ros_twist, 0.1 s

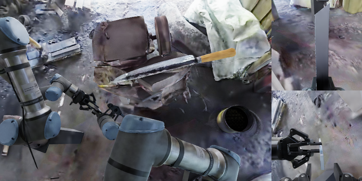R 208 176 351, 22 55 -81, -30 -75 -59, 42. L 242 260 235, -27 -76 -59, -94 35 -3, 21. Camera 162 -217 1431, 21 21 -96, 30 -95 -14

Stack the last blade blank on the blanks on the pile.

right_twist: {linear: {x: -0.001, y: -0.001, z: 0.003}, angular: {x: 0.00, y: 0.00, z: 0.00}}
right_gripper: {position: 0.042}
left_twist: {linear: {x: 0.002, y: -0.004, z: -0.001}, angular: {x: 0.00, y: 0.00, z: 0.00}}
left_gripper: {position: 0.000}
